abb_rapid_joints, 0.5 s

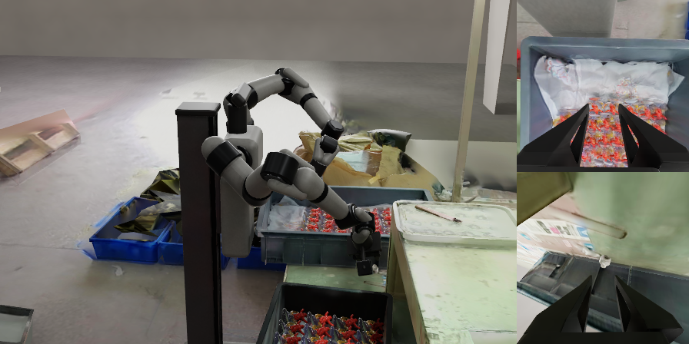R joints 38 139 43 -134 -114 -5 15, 461 -146 63, 32 49 -81, -95 14 -29, 36. L joints -97 54 -97 -118 10 -40 -76, 237 71 177, -44 -2 -90, -4 100 0, 46. Torso joints 520. Base. Camera 288 -1860 963, -10 93 -34, 99 10 0
T_ROB_R: MoveAbsJ [37.8,138.8,43.1,-133.6,-114.0,-5.0,15.2], vmax, fine, tool0;
T_ROB_R: g_MoveTo 35.8;
T_ROB_L: MoveAbsJ [-97.0,53.6,-97.5,-118.3,10.2,-39.7,-75.5], vmax, fine, tool0;
T_ROB_L: g_MoveTo 45.6;
Set_torso [520.0];
Set_base [0.0,0.0,0.0];

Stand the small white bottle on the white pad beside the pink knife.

T_ROB_R: MoveAbsJ [37.5,145.3,40.7,-132.5,-111.4,-0.5,11.7], vmax, fine, tool0;
T_ROB_R: g_MoveTo 39.8;
T_ROB_L: g_MoveTo 46.0;
